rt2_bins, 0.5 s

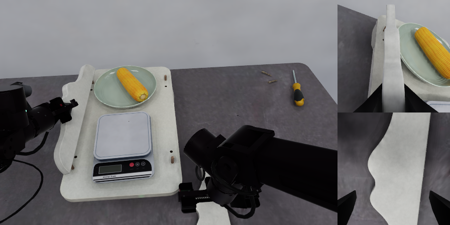R 254 -102 66, 4 3 -100, 3 -100 -3, 88. L 496 256 158, 84 -23 -50, 1 -90 43, 19. Camera 67 12 605, 66 -4 -75, -6 -100 0

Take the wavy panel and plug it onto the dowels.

0 125 127 124 123 127 128 0 128 128 128 128 128 128 254
